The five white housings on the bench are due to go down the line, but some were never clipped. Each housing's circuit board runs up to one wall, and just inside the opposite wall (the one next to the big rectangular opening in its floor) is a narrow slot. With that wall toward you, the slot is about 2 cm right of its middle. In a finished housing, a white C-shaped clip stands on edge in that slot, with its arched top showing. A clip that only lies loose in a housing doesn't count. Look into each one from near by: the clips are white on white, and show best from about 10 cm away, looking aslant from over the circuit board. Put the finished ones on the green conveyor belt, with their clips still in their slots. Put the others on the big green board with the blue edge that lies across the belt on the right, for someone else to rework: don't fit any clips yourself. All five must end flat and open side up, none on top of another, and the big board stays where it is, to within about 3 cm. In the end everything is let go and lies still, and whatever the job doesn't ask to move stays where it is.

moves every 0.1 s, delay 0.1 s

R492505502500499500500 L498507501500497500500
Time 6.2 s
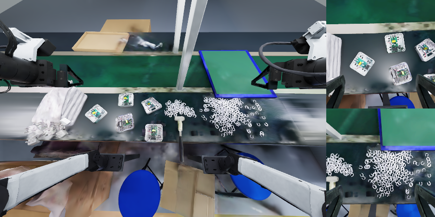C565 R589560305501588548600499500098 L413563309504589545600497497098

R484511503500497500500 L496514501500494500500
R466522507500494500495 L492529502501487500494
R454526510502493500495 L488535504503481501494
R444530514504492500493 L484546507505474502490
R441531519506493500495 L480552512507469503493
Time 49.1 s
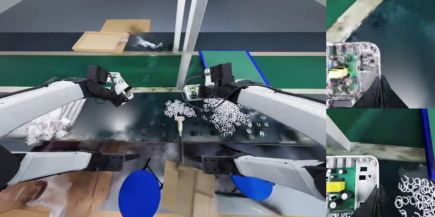C565 R560613335499582557600497506002 L445618325536588530571495430002

R555510542496506502499 L493505573502469503499
R555511543496506502499 L493506572502469503499
R554512545496507503499 L492507571502469503499
R553513545496507503499 L492508570502469503499
R553516545495508503499 L492509568501469503499
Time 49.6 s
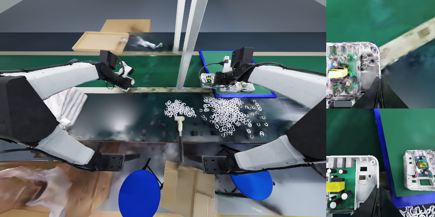C565 R590612357510581557599497487002 L446618356522588542591496459002

R554518544495508504499 L492511565499469503499
R554520543495509504499 L491515558498470503499
R555521542494509504499 L490518551497471503499
R553524539494510505499 L489530534496476504499
R551527537493510505499 L489540523496481504499
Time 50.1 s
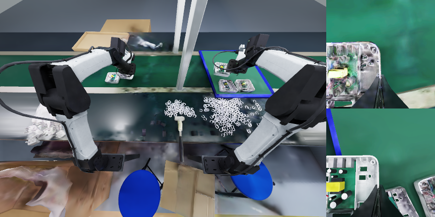C565 R616611379520580557596497471002 L446619382511587549599495487002

R534544522492507505499 L490546508496487505499
R518559509491504506499 L491545504497491505499
R502566494489502506499 L493535504500493505499
R495560494492501506499 L494530505502494504499
R493547496495500505499 L494528505502495504499
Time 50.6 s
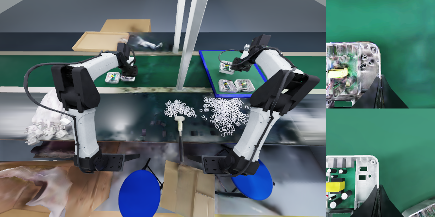C565 R628622386522582552594497465002 L445629382507589545600495494002

R494540498497500504499 L494527504501495504499
R495530501498500503499 L494524504501495504499
R495525502499500503499 L494522503501496504499
R495525500498500503499 L494521502500496505499
R494526499497500504499 L494520502500496505499
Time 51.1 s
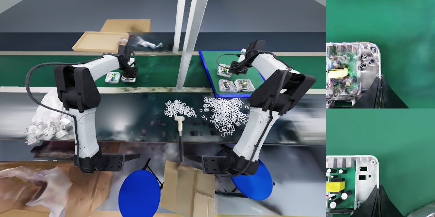C565 R628625386522582552593498464002 L445631383507589546600495495002

R494527498496500504499 L494518503500496505499
R494527497496500504499 L494518503500496505499
R494525497496499504499 L495516502500496504499
R494518498497499503499 L496510501501497503499
R496509499 L497503501
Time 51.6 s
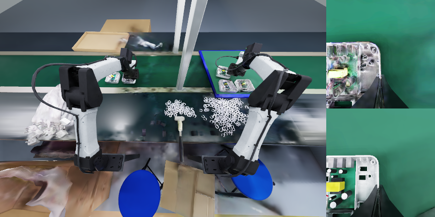C565 R627631385521584550593498464002 L445636383502589546600499497002

R496502500 L498500500
R497499501 L498500498
R498498500 L499500498
R498498500 L499499498
L499500498
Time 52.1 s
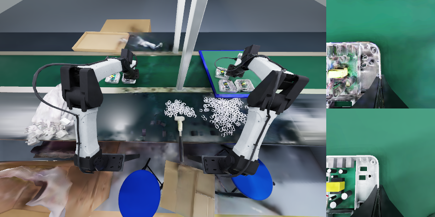C565 R626632385520585550593499464002 L444636384501588547600499498002

R500498500 L499500498
R500498500 L499500498
R500498500 L499500498
L499500498
R500498500 L499500498
R500498500 L500500498
L500500498
R500498500500500500527 L500500498499500500527
R500498500500500500527 L500500498499500500527
R500498500500500500518 L500499498499500500519
L500496502
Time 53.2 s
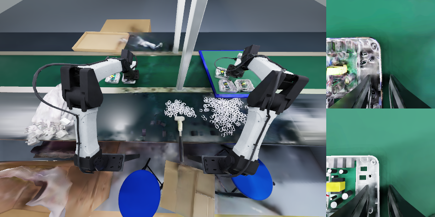C565 R626632385520585550593499464027 L444637382501589545600500498028

R501498500 L501496503
R501498500 L501495504
L501495504
R501488500 L501485504
R501479500 L501474504
R501459501 L501457504
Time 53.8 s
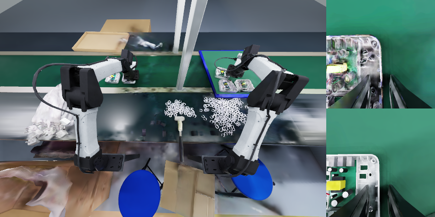C565 R626630385519585549593499464027 L444636382501590545600500498028

R501444500 L501444503
R496439485 L499435489
R490450467 L496432474
R484477449493500502540 L493442458501500499540
R484477449496500501540 L492455451501500499540
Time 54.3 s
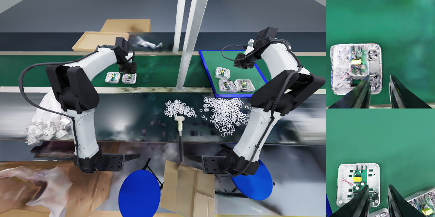C565 R625611382520584551593499464037 L444618380501589546600500498037

R489474465501500499540 L494474458500500499540
R494472481505500498532 L497485472501500499532
R498479495506500498522 L499492488501500499522
R500488498504500498506 L500495496502500499507
R500493500503500499500 L501494502
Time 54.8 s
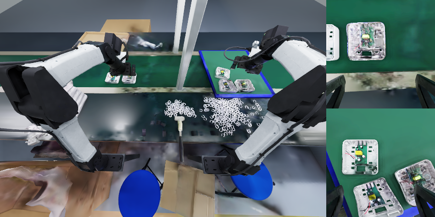C565 R621605369519586548593499464097 L441610366501590544600500498098

R500493500503500499500 L501494502
R500492500503500499500 L502493502503500499500
R500492500503500499500 L502493502503500499500
R500491500503500499500 L501492502503500499500
R500490501503500499500 L501493502
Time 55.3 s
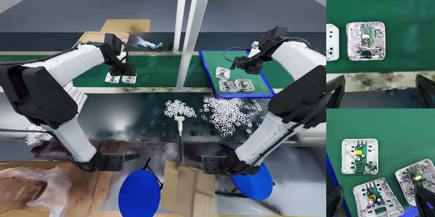C565 R621606369519586548593499464097 L441610366501590545600500499098

R500493501 L501495501
R500498501 L501498501
R500502500
R500504499
R500504499
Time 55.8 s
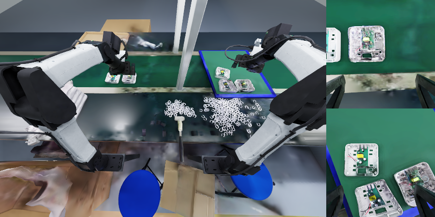C565 R621603369520584551593499464097 L441608367501588547600499499098

R500504499
R500504499
R500503500
R500503500
R500502500
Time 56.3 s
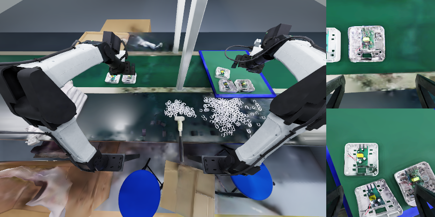C565 R621603369520584551593499464097 L441608367501588547600499499098

R500502500
R500502500
hold
R500502500
hold
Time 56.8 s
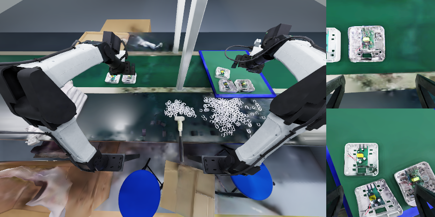C565 R621603369520584551593499464097 L441608367501588547600499499098

R500502500
done
